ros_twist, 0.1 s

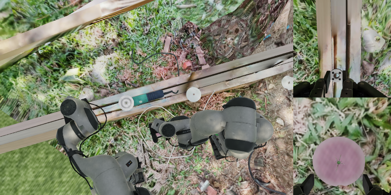R 136 28 6, 0 0 -100, 100 0 0, 89. L 354 412 265, 0 0 -100, 100 -1 0, 26. Camera 206 126 1507, 11 -3 -99, -28 -96 0

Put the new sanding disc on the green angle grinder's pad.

right_twist: {linear: {x: 0.011, y: 0.007, z: 0.170}, angular: {x: -0.02, y: -0.07, z: -0.01}}
right_gripper: {position: 0.089}
left_twist: {linear: {x: 0.003, y: -0.090, z: 0.004}, angular: {x: 0.00, y: 0.00, z: 0.00}}
left_gripper: {position: 0.000}
